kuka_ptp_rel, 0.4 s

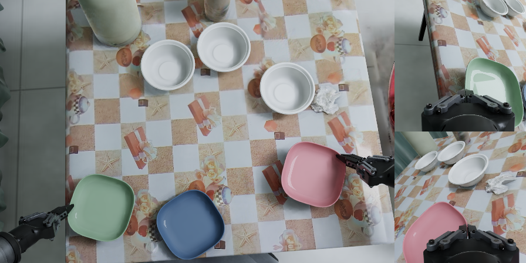R joints -87 39 27 79 45 -12 -50, 321 -343 57, 49 61 -62, 44 -79 -43, 3. L joints 108 -43 -35 -101 -52 23 21, 251 292 56, 46 -49 -74, -22 -87 43, 2. Camera 156 7 1062, 24 -2 -97, -7 -100 0

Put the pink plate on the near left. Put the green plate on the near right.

R: PTP_REL {A1 -0.14, A2 -0.07, A3 0.23, A4 0.39, A5 0.02, A6 -0.19, A7 -0.02}
R: GRIP(0.0)
L: PTP_REL {A1 0.23, A2 0.37, A3 -0.09, A4 -0.35, A5 -0.27, A6 -0.11, A7 -0.19}
L: GRIP(0.0)
